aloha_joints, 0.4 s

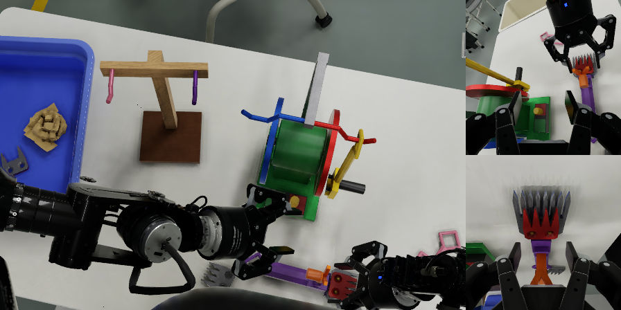R joints 59 -26 -29 75 -128 -1 15, 251 -112 52, -1 50 -86, -100 0 1, 61. L joints -54 27 4 -107 -23 22 -3, 290 -7 188, 35 -71 -61, -88 -4 -47, 60. Camera 78 32 1034, 35 9 -93, 25 -97 0
[-0.951, 0.480, 0.067, -1.871, -0.407, 0.386, -0.050, 0.69, 1.034, -0.460, -0.504, 1.311, -2.242, -0.020, 0.253, 0.70]

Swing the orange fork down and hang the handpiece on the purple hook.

[-0.970, 0.449, 0.065, -1.834, -0.457, 0.411, 0.009, 0.70, 1.088, -0.526, -0.505, 1.404, -2.239, 0.009, 0.252, 0.71]
